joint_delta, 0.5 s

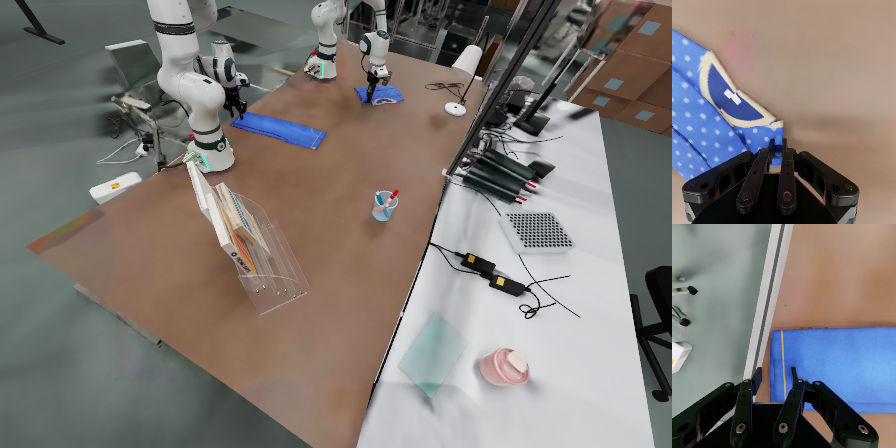R joints 91 6 23 -163 -7 168 17, -152 -208 18, 1 -1 -100, 97 23 1, 51. L joints -10 12 -13 -150 8 160 -36, 394 358 37, 0 0 -100, 10 -99 0, 12. Camera 857 -1154 869, -20 55 -81, 89 45 9

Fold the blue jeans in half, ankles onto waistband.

R503508496503492507508499 L500500500500500500500489
